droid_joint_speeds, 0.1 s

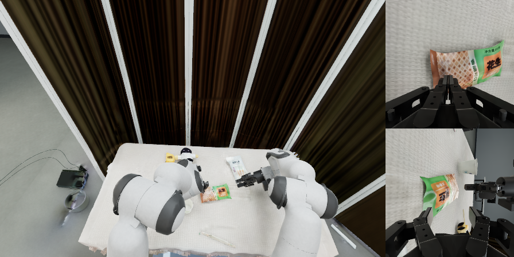R joints -15 45 -4 -99 54 89 75, 537 -221 85, -22 90 -37, -7 36 93, 56. L joints -16 18 -9 -136 -49 160 -33, 479 6 72, 6 -37 -93, 14 -92 37, 1. Camera -45 60 1150, 70 3 -72, 6 -100 3

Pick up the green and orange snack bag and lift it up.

[-0.01, 0.00, 0.01, 0.00, -0.01, 0.00, 0.00, 0.34, -0.02, 0.01, 0.02, 0.00, -0.02, 0.00, 0.02, 1.00]
